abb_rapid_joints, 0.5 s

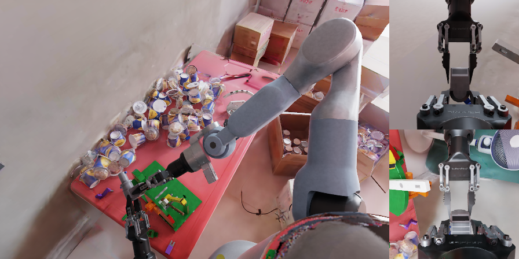R joints -94 -41 39 129 -15 -5 23, 439 -52 244, 50 76 -41, -10 52 85, 41. L joints 11 -46 72 -107 17 16 -64, 448 -30 231, 69 -57 44, 10 -53 -84, 38. Camera 149 61 906, 34 -50 -80, -82 -57 0
T_ROB_R: MoveAbsJ [-93.8,-41.2,38.7,128.7,-15.4,-5.4,23.0], vmax, fine, tool0;
T_ROB_R: g_MoveTo 40.5;
T_ROB_L: MoveAbsJ [10.6,-45.9,71.8,-106.7,17.1,15.6,-63.8], vmax, fine, tool0;
T_ROB_L: g_MoveTo 37.8;

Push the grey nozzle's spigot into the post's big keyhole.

T_ROB_R: MoveAbsJ [-93.9,-41.2,38.8,128.8,-15.4,-6.0,22.9], vmax, fine, tool0;
T_ROB_R: g_MoveTo 0.0;
T_ROB_L: g_MoveTo 0.0;
